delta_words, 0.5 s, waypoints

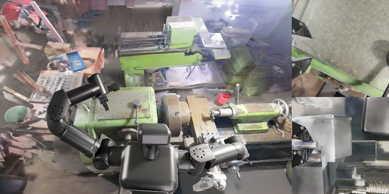R 470 1475 336, 8 99 15, -7 -14 99, 13. L -271 1037 607, 0 100 0, 48 0 -88, 39. Camera 1154, 2 83 56, 100 -2 0

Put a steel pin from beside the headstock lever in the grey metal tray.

R down 11 near 2 tipaway 0 close 13 L right 0 tipaway 0 open 2
